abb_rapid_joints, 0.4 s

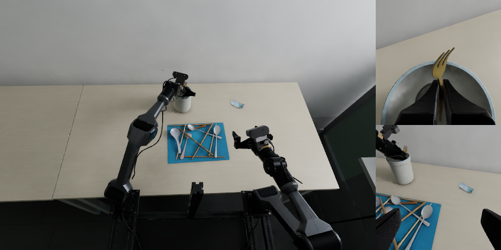R joints 13 42 -22 14 10 -16, 252 -233 245, 87 23 -44, 26 -97 1, 100. L joints -26 142 -129 1 44 -6, 576 38 118, 57 -26 -78, -34 -94 6, 5. Camera -188 39 1046, 51 -2 -86, 0 -100 2
T_ROB_R: MoveAbsJ [12.7,42.3,-22.2,13.9,9.7,-16.2], vmax, fine, tool0;
T_ROB_R: g_MoveTo 99.8;
T_ROB_L: MoveAbsJ [-25.9,142.4,-129.3,0.6,43.6,-6.0], vmax, fine, tool0;
T_ROB_L: g_MoveTo 5.5;

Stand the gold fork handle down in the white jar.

T_ROB_L: MoveAbsJ [-25.9,143.8,-130.6,0.1,43.0,-5.3], vmax, fine, tool0;
T_ROB_L: g_MoveTo 0.0;
